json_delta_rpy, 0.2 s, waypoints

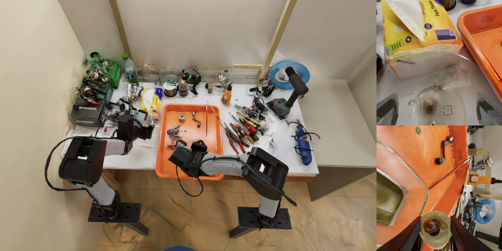R 284 -39 89, 84 -17 -52, 48 -22 85, 30. L 404 232 61, 79 -25 -56, -30 -95 0, 81. Camera -155 0 960, 53 2 -85, 3 -100 0

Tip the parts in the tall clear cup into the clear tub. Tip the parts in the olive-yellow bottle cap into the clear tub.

{"right": {"position": {"x": 5.8, "y": 13.4, "z": 3.4}, "rotation": {"roll": -23.8, "pitch": 9.0, "yaw": 16.0}, "grip": 0.26}, "left": {"position": {"x": -0.1, "y": 0.0, "z": 0.0}, "grip": 0.78}}
